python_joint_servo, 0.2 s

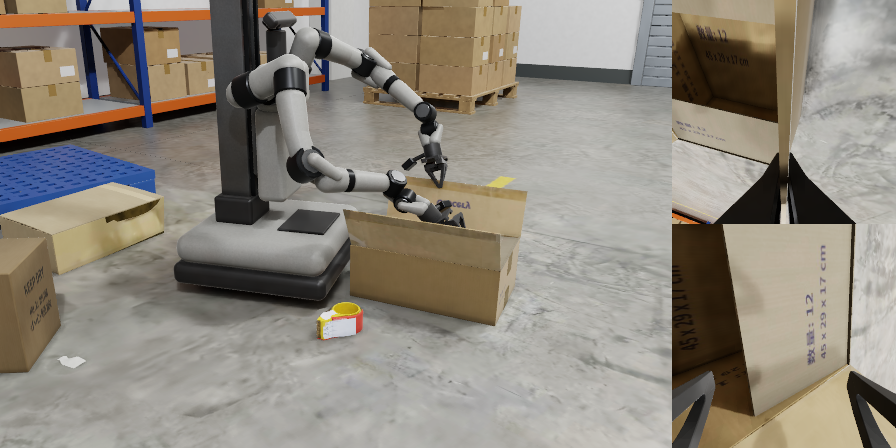R joints -21 25 -50 -92 -30 47 -18, 591 -86 207, 68 5 -74, 73 -22 65, 89. L joints -60 52 -75 -84 -78 -37 -6, 509 199 297, 29 -32 -90, 16 94 -29, 3. Torso joints 66. Base. Camera 713 -1783 877, -25 90 -34, 96 27 0
right.servo_j([-0.365, 0.437, -0.877, -1.609, -0.522, 0.828, -0.307])
right.gripper.move(0.089)
left.servo_j([-1.055, 0.902, -1.317, -1.465, -1.363, -0.638, -0.100])
left.gripper.move(0.003)
torso.move(0.066)
base.move(0.000, 0.000, 0.000)

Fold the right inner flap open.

right.servo_j([-0.369, 0.416, -0.895, -1.584, -0.554, 0.826, -0.299])
left.gripper.move(0.000)
